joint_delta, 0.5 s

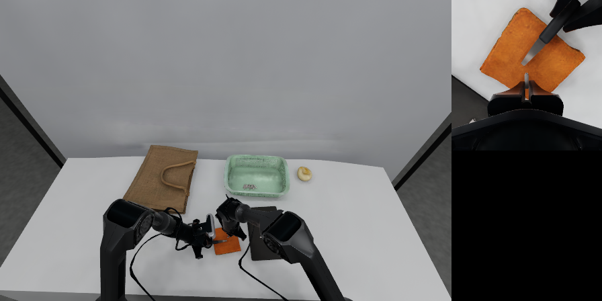R joints 40 136 -90 -4 47 88, 322 -2 39, 4 -2 -100, 65 76 1, 4. L joints -22 122 -44 84 -25 -29, 281 86 39, 12 -52 -85, 98 18 3, 12. Camera -89 -12 989, 67 4 -74, 4 -100 -2

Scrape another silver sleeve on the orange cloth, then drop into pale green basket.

R342534262505555224496 L504491514502503507488
